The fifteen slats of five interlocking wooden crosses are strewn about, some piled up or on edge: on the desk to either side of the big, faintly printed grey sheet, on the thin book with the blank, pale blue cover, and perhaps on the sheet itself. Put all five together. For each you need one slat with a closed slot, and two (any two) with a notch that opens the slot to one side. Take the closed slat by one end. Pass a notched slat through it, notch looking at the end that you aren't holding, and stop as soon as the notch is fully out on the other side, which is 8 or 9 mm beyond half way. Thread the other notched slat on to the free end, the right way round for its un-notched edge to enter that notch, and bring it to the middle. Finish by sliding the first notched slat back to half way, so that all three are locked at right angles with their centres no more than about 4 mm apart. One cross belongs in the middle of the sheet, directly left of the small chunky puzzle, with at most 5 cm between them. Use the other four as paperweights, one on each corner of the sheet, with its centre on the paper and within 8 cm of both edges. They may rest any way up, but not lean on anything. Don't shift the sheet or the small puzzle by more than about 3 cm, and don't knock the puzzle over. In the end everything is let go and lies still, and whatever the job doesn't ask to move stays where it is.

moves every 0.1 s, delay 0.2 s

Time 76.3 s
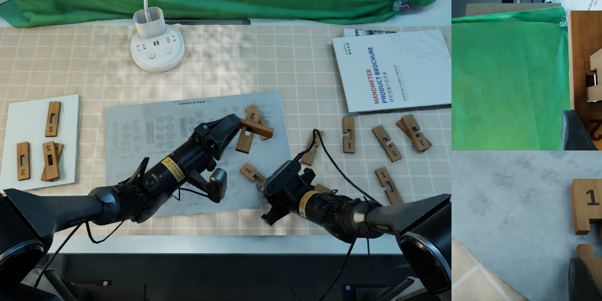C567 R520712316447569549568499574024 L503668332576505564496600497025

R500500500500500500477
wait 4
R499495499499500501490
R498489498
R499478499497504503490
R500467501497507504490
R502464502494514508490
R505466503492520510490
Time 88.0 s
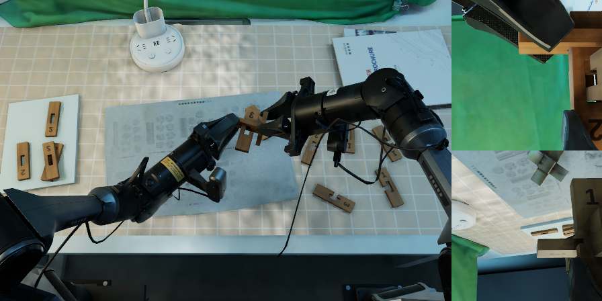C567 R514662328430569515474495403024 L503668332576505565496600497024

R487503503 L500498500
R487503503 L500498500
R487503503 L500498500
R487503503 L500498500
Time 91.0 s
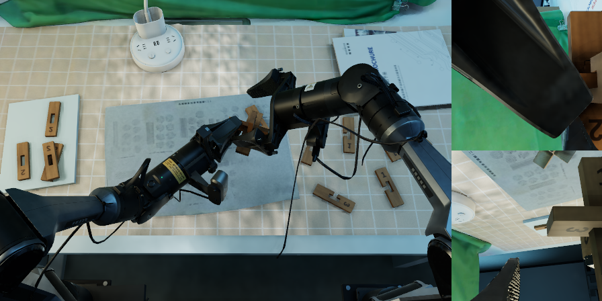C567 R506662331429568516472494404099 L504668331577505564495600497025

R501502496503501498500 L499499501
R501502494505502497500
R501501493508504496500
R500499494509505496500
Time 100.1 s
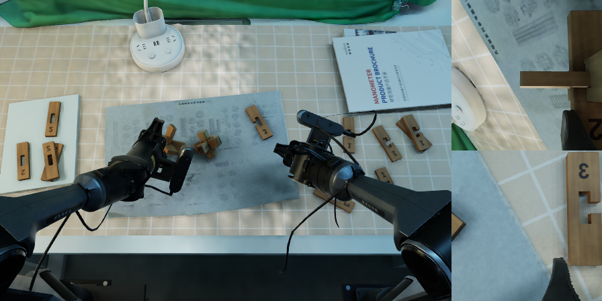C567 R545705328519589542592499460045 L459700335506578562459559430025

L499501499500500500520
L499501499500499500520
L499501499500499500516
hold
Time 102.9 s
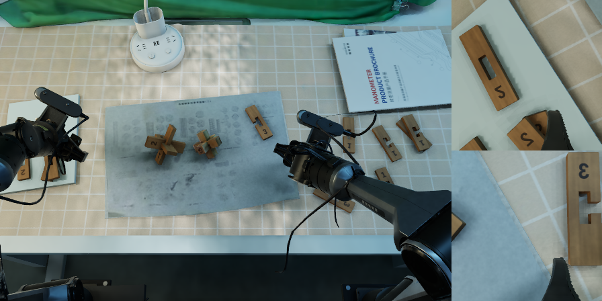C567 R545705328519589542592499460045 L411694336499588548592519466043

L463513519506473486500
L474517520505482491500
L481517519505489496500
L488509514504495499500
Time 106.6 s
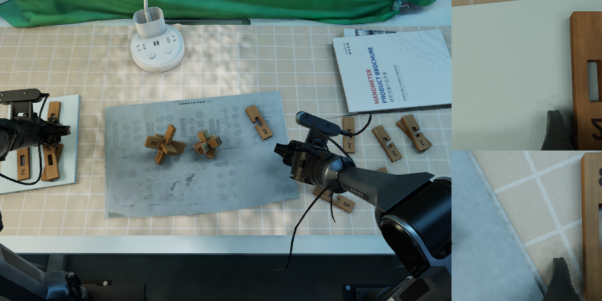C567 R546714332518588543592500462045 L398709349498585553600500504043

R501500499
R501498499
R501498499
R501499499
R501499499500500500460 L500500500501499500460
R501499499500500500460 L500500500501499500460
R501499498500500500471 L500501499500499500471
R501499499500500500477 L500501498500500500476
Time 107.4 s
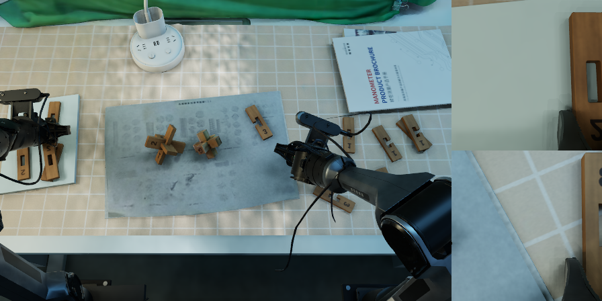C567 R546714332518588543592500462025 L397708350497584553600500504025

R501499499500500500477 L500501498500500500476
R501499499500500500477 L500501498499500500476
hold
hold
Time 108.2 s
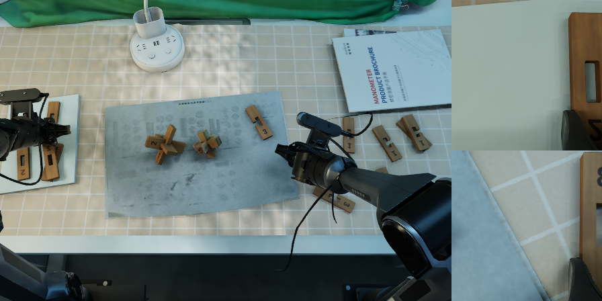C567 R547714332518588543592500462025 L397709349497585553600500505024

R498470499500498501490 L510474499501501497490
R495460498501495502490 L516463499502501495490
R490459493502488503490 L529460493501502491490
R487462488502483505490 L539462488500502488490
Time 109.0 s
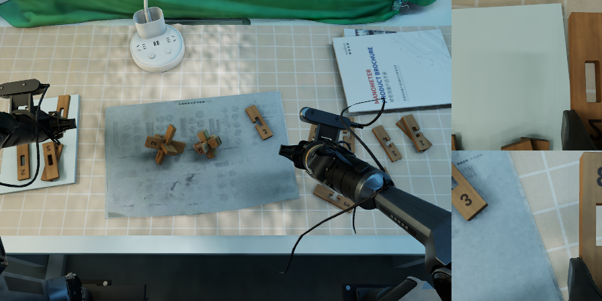C567 R544695325503589546599505484025 L414692343514584553599483501024

R474468473512469508490 L572469471500505474490
R474468472513469508490 L571467470500506474490
R474468471515470508490 L570466468500507474490
R475468471516471507490 L570465466499508473490
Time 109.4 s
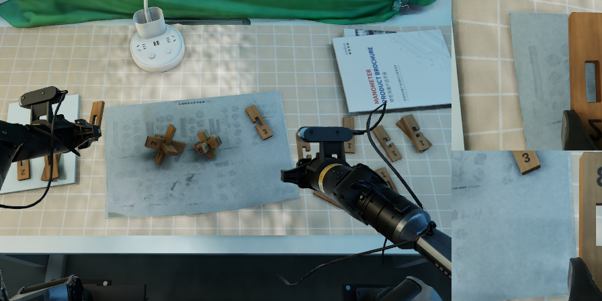C567 R537686315479583552597513518025 L436682333538577551591459495024

R476468471517472507490 L568464464499509472490
R477469470517473507490 L567462463498509472490
R478469470517474508490 L565460461497510471490
R479469469518475508490 L563458460497511471490
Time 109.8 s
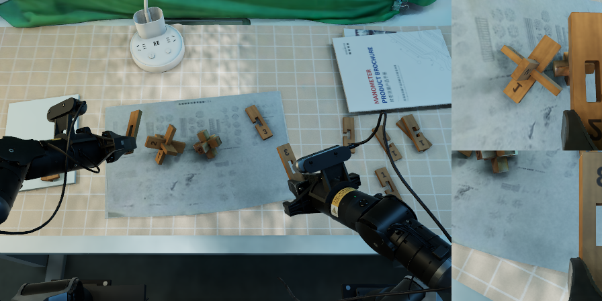C567 R531678305457572554586513550025 L458671321562564545575435489024

R479468472518477508490 L560456459496512471490
R479468475518478508490 L558454458495514471490
R479471482516482507490 L551455459494513473490
R478473488514486506490 L544457461494513475490
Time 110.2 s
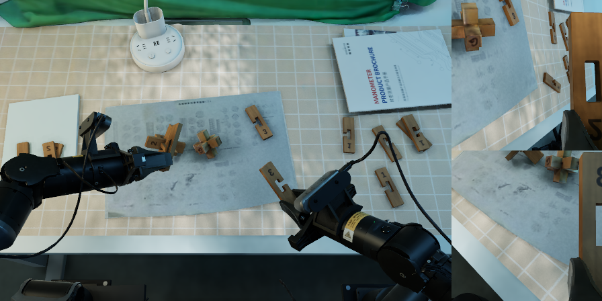C567 R524670295438560551568508573024 L477659308583544533551415484024

R476475495510491505490 L532465469495510480490
R474476500509494505490 L523472476496508484490
R477477503507497506490 L513481486497505490490
R479482504504498505490 L506488492499503494490
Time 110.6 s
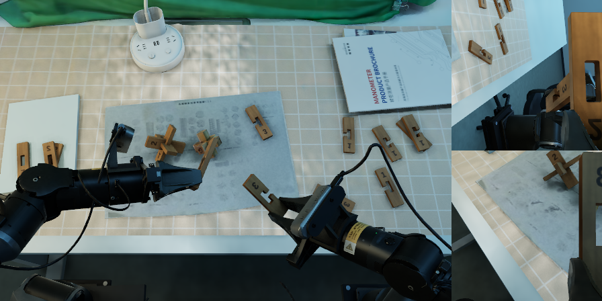C567 R518664291429551548557502582024 L489649298594527521530406486024

R485486504502499504490 L503491496500502496490
R490488503502499503490 L502492497500501497490
R492490502502499503490 L502493497500501497490
R493490502502499503490 L502493497500501497490
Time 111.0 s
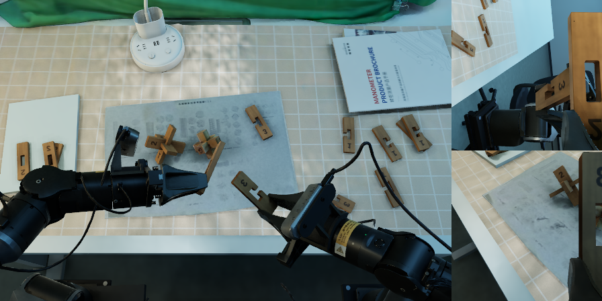C567 R514662292427549548556501583024 L490648296595524519527405487024

R493491502502500503490 L502494498
R494491502 L501495498
R495492502 L500497499
R497495502
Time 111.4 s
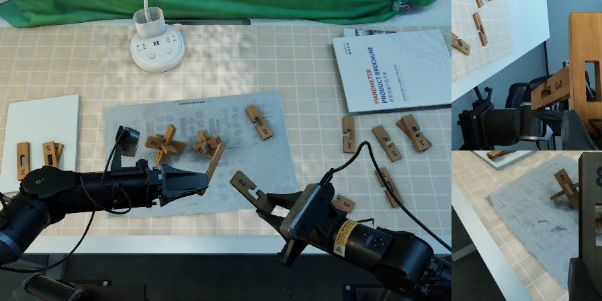C567 R513661292427548548555501583024 L490646296596522518525404487024

R498498501
hold
hold
hold
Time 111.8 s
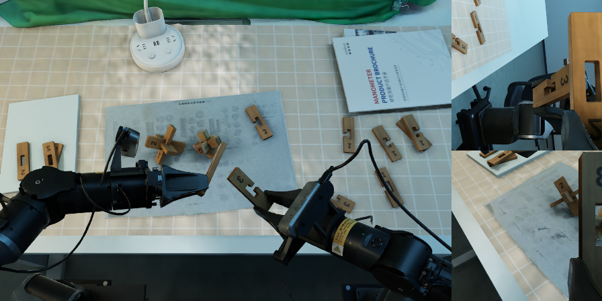C567 R513660293426546549556501583024 L490646295596522518525404487024

hold
R497499501
R495498501500500501490
R495498501
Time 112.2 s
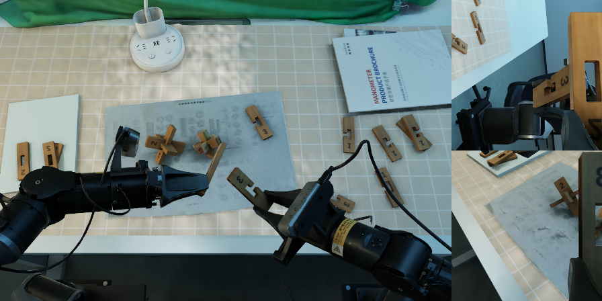C567 R512660293426547549556501583024 L490646295596522518525404487024

R494498502501500502490
R493498503
R494498502
R494498502
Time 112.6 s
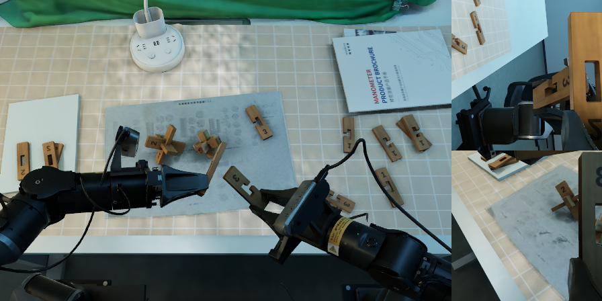C567 R510659293426545549555501583024 L490646295596522518525404487024

R494498502
R494498503
R494498502
R495498502
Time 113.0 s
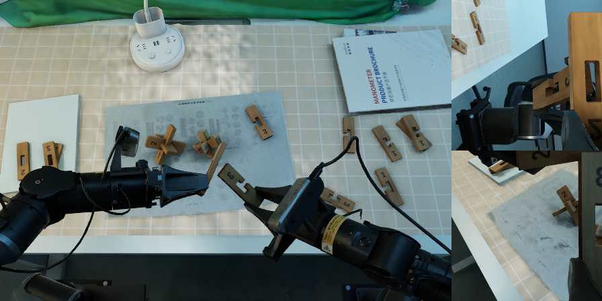C567 R508658294425545549556501583024 L490646295596522518525404487024

R495498502
R496499502
R496501501
R496502500
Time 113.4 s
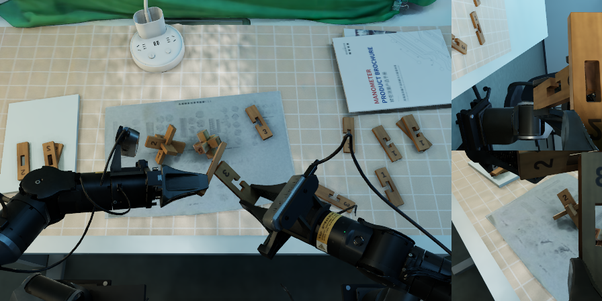C567 R507658295426545549556501583024 L490646296596522518525404487024

R495503500
R496503498
R496503496
R496503493
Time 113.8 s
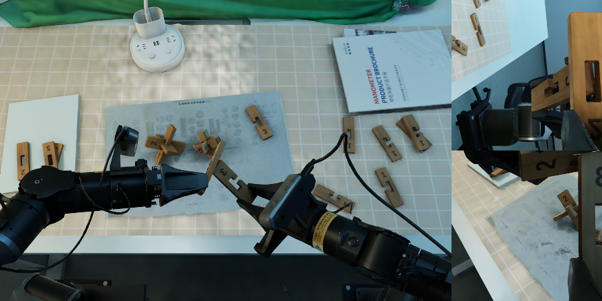C567 R506658295426545550557502582024 L490646296596522519525404487024

R496503492
R496503492
R496503493502497499490
R496503493502497499490
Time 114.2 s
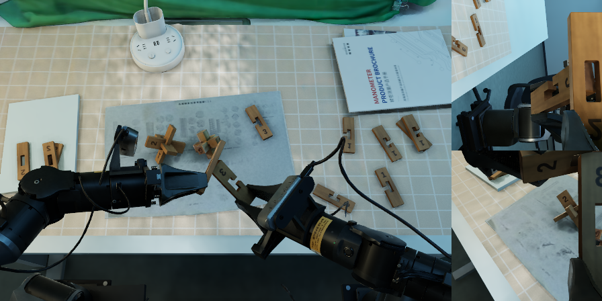C567 R505658295427544552559503581024 L490646296596522519525404487024

R496503494502496499490
R496503494502496499490
R496503494502496499490
R496503494501496499490
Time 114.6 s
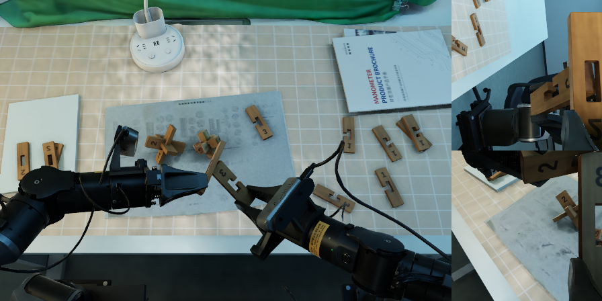C567 R505658294427544552559503581024 L490646296596522519525404487024

R497502495501496499490
R497502495501496499490
R497502495502497499490
R497501496502497500490
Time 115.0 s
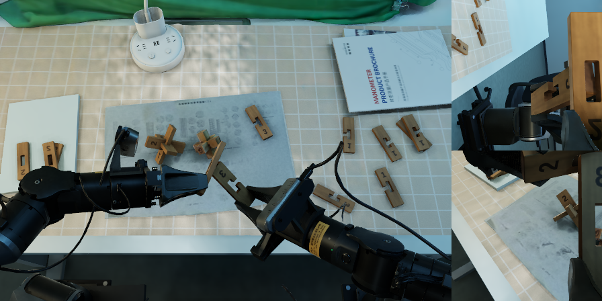C567 R505659294427545552559503581024 L490646296596522518525404486024

R497501496502497500490 L501498501
R497500497502497500490
R497500496501497500490 L501498501
R496500495501498499490 L501498501
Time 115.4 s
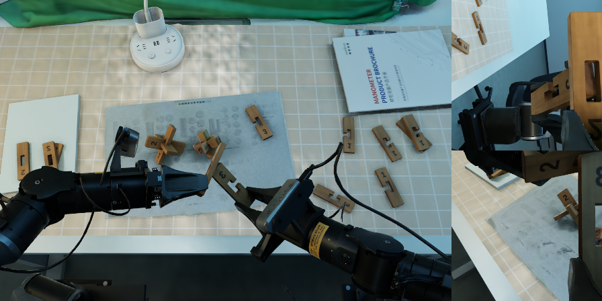C567 R505659294427544552559502581024 L490646295596523518525404486024

R496500493
R496500494 L500498501
R496500495502498499490 L500498502
R497498494500497496490 L500498502
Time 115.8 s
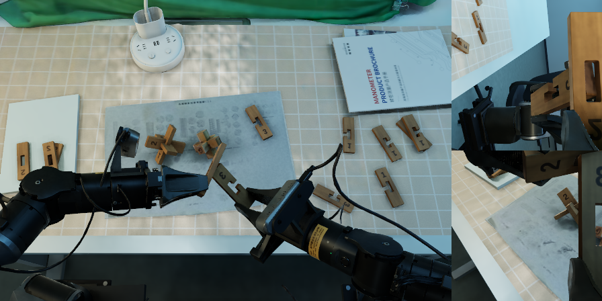C567 R505659294427545552559503580024 L490646295596523518525404486024

R497496494497496493490 L500498502
R498494494496494490490 L500498502
R498493494495492489490 L500498502
R497495495498493492490 L500498502
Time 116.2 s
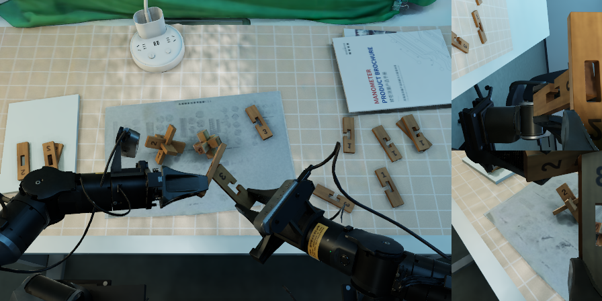C567 R506658293429549551559502580024 L490646295596523518525404486024

R497495496498492492490 L500498502
R497494497499491492490 L500498502
R497494497499491492490 L500498502
R498494498499491492490 L500498502
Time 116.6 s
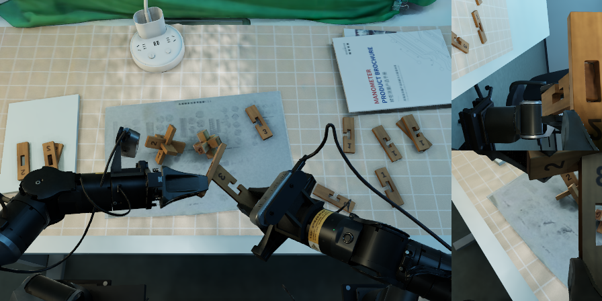C567 R506657293433560544555501583024 L490646295596523518525404486024

R498494499498490492490 L500498502
R497494498499491493490 L500498502
R497494499499491494490 L500498502
R497494500499490494490 L500499502
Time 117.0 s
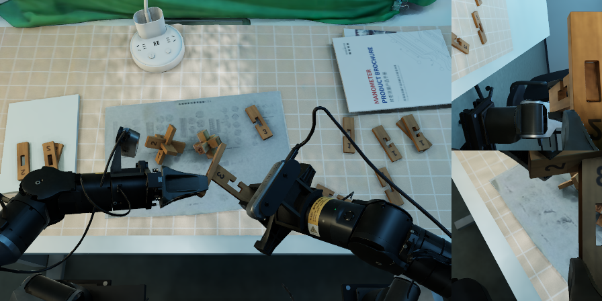C567 R507655294436566538550498587024 L490646295596523518525404485024

R497495500499491495490 L500499502
R498495500499491496490 L500499502
R498495500499492497490 L500499502
R499497499498493498490 L500499502
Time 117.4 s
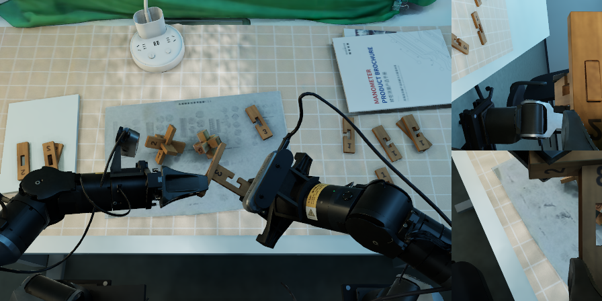C567 R507654295437570534542494590024 L490646295596522518525404485024

R500499499497495498490 L500499502
R501499500497497499490
R500499500497498500490
R499498500
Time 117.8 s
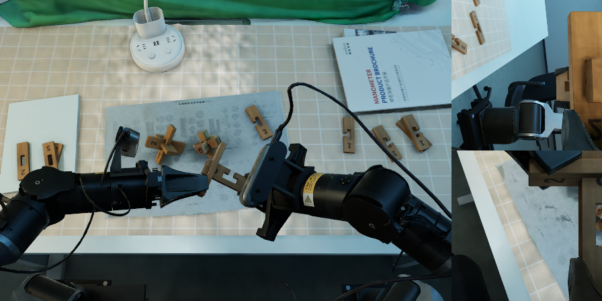C567 R506653297437571530537493593024 L490646295596522518524404486024

R497497501
R496497502498500501490
R497497501
R496497501
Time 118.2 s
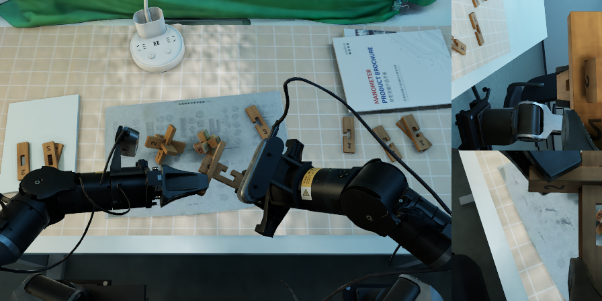C567 R504652298436571530535493593024 L490646296596522518524404487024

R494496501
R494497500
R494497499497502501490
R493497499497503501490
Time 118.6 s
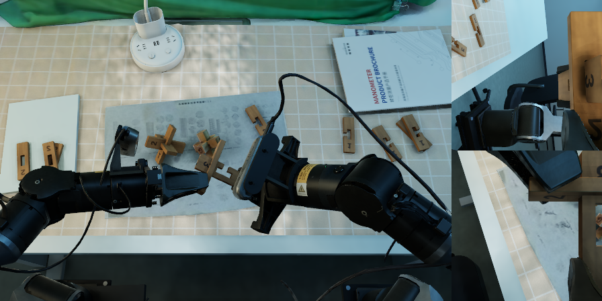C567 R503651299436571529535493593024 L490646296596522519524404487024

R494497498497502501490
R494497498497502501490
R494497497497503501490
R495498497497503500490
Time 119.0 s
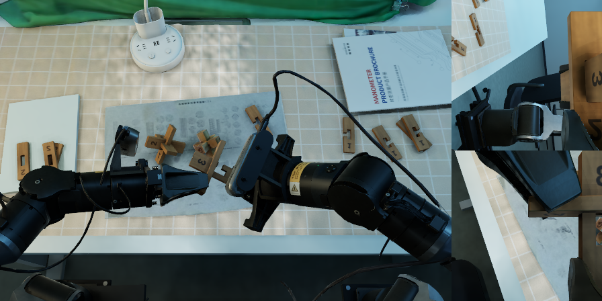C567 R501651299436571530537494593024 L490646296596522518524404487024

R494498498
R493498499
R493497499
R492497499
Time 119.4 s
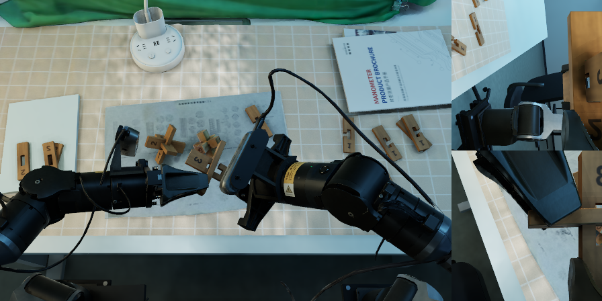C567 R500650300437571531539494592024 L490646296596522518525404486024

R494497499498499501490
R498499499
R501500499498499500490
R502500499498498500490
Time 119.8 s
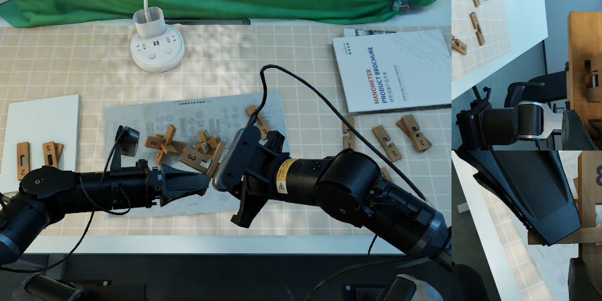C567 R497650301437571531539494592024 L490646296596522518525404486024

hold
hold
R501500499
R502500499
